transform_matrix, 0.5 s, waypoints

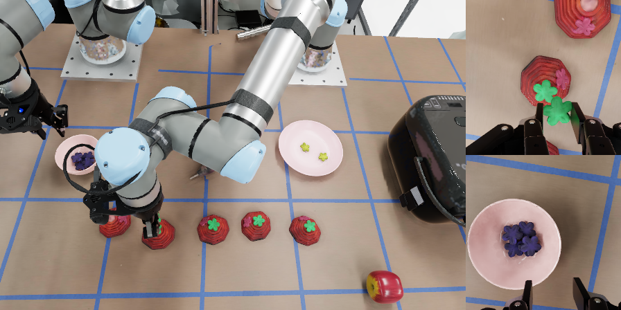R 417 -400 121, 0 0 -100, 18 -98 0, 43. L 635 -121 101, -1 0 -100, -98 -18 1, 30. Camera 857 11 802, -49 7 -87, 2 100 7
right matrix: 0.984 0.179 0.001 0.417 0.179 -0.984 -0.002 -0.400 0.001 0.002 -1.000 0.121; gripper: 0.043
left matrix: 0.181 -0.984 -0.006 0.635 -0.984 -0.181 -0.004 -0.121 0.003 0.007 -1.000 0.101; gripper: 0.030

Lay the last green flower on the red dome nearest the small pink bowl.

right matrix: 0.983 0.184 0.001 0.417 0.184 -0.983 -0.004 -0.400 0.001 0.004 -1.000 0.121; gripper: 0.044
left matrix: 0.350 -0.937 -0.004 0.613 -0.937 -0.349 -0.004 -0.233 0.002 0.005 -1.000 0.070; gripper: 0.000
